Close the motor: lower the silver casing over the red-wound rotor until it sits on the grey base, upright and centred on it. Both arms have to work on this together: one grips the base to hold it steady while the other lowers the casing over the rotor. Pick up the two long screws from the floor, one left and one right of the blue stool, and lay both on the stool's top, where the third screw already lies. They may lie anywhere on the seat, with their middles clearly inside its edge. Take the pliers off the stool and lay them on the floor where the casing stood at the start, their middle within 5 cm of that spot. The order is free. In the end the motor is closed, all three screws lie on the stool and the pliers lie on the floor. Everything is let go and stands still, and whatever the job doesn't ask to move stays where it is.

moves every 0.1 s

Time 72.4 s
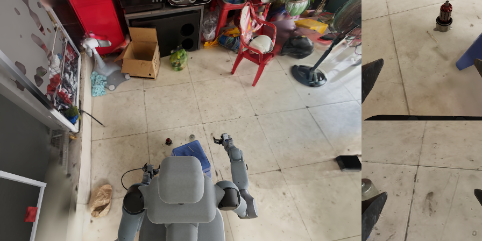C560 R581848421477558579596498529102e599796271 L445850360508559580599503488102e425774217

R502508488495500499460 L501508508496498498460
R504517476491501498460 L501516515493496497460
R505519469490501498460 L500517524493495496460
R504519467490501498462 L499520524493495495462e493528531
R506518467490500498474e515487488 L498520526494495496474e489526533
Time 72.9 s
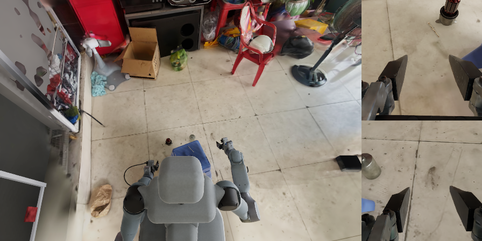C560 R583856408480570569596500528045e601794267 L446858368507568573600495496045e427785226

R505517467490500498485e518485488 L497521524493495497485
R506518466490500497500 L498521525493494496500
R503518465491500498500 L497521525494494495500e496522535
R504517465491501499500 L494521525494494496500e489519536
R506516466491501498500e538466497 L494522524494495497500
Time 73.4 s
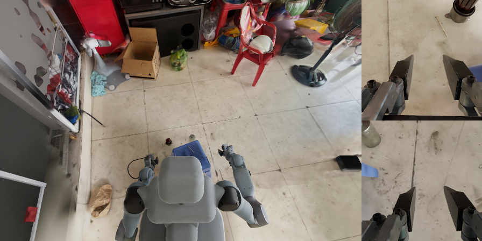C560 R586864392482580557597503526036e609786261 L444869379505576564599488507036e426796242

R506517464491499497500e538465501 L497521525494494496500
R502518462491499497500 L496522524494493497500e500516536
R503517462491500497500 L495520526494493497500e494513539
R502515463491500498500e522474502 L496521525494495498500
R504515463491500497500e522473503 L500520526493495498500
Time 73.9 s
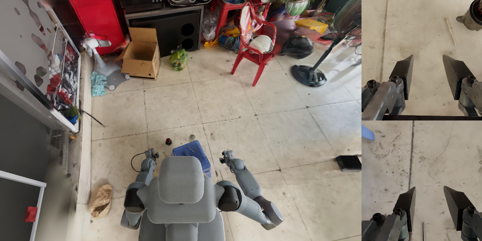C560 R588872375486589544597503524036e622772261 L444880391503583556597484519036e427803260

R504515462492500497500 L503519526492494498500e487507547
R502514462492500497500 L502517528492495499500e485504549
R503515462491500497500e513481503 L507512527492497501500
R503516464492499497500e513482507 L514508526492499501500
R503517464492499497500 L519505526492500501500e492497554
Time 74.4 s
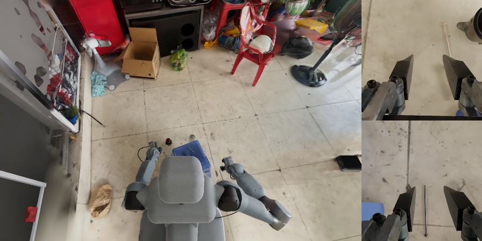C560 R589879357491594531597502524036e628764262 L449886402501590543595485529036e425805284

R502522467491500497500 L517508522491500503500e495495553
R502524474492501497500e506497516 L515509518491500503500
R504523481493500497500e505498518 L515510514492500502500
R504518486494500497500 L512508511494500502500
R503510492497500498500 L506505506497500501500
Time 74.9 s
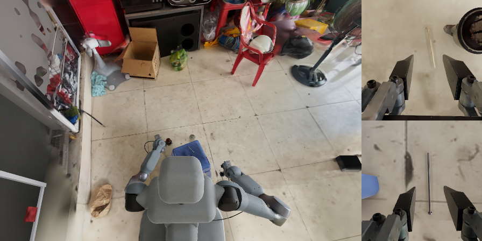C560 R590889346495598520597500523036e630763267 L456890410497595531595493530036e427803303

R501510497498500499500 L503507503497499500500e491493517
R501512497498500499500e503499515 L501510500497499500500e488491517
R501512498498501499500e504498518 L496509503498500502500
R503509498498500499500 L499508501498499501500
R502508499 L501507501
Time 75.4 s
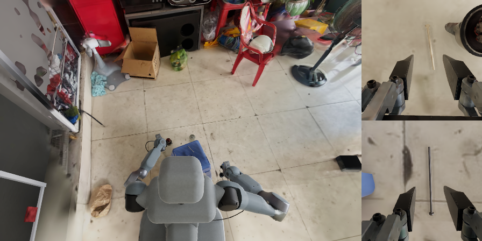C560 R590893345496599517598500522036e631763272 L457894410497596527594494532036e425801309

R502508499498500499500 L502506501498499500500e490491516
R500508498e502499516 L501507501e486489518
R500507500498500499500e504495519 L495505503499500503500
R504504499 L498504501
R502502501 Le498497505
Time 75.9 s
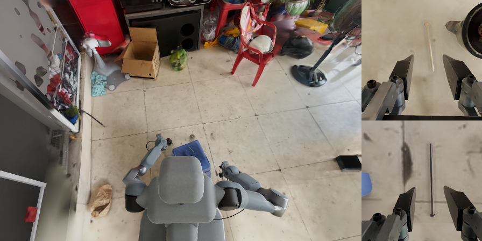C560 R590896345497599514598500522036e631764277 L458897410496597525594496533036e423798313

R502501500 Le496497504
L498499501
L498500500
hold
hold
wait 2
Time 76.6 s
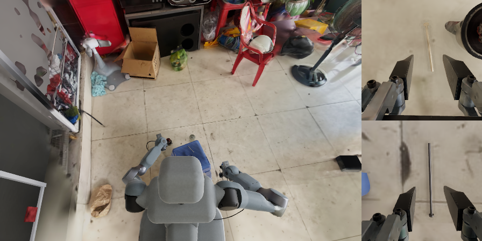C560 R590896345497599514598500522036e631763277 L458897410496597525594496534036e422798315

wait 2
R500502500 L500502500
R501504500 L500503500
R500506500e502497510 L500506500e492493508
R499507501e503496513 L501507500e490492510
R502504501 L498504500
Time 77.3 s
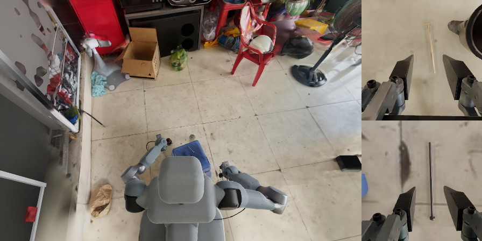C560 R590898345497599514598500522036e632763280 L457899410495597525594496534036e420796317

R502505501 L500505500
R501506501 L501506500
R499505501e502497510 L501505500e495494508
R498505501e502495513 L503505500e494493509
R502506501 L499505501
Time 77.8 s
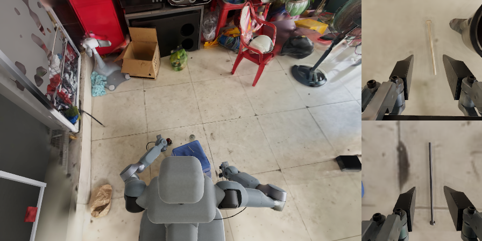C560 R590901345497599514598500522036e632763284 L457901410495597525594496534036e418794319

R502504500 L500505500
R500504500 L500505499
R498504501 L502504501
R498505501e501498510 L503504501e497495507
R498504501e502496511 L503503501e496494508
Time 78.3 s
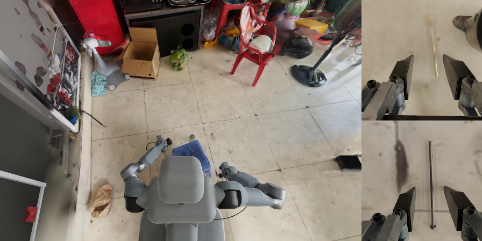C560 R590903345497599514598500522036e631763286 L457903410495597525594496534036e418793321

R502503501 L500502501
R500500500 L500500500
R500500500 L500500500
hold
hold
